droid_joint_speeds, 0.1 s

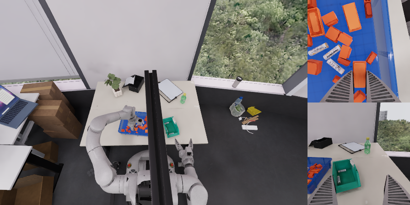R joints -143 5 9 -167 5 -25 6, 356 -267 191, 93 -2 -37, -2 -100 0, 119. L joints -31 32 127 -88 -32 29 -54, 533 166 34, -1 -1 -100, -97 25 0, 29. Camera -92 4 1378, 57 -2 -82, -1 -100 2

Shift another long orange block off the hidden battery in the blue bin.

[0.00, 0.00, 0.00, 0.00, 0.00, 0.00, 0.00, 0.01, 0.06, -0.02, 0.00, 0.05, 0.01, -0.01, 0.02, 0.85]
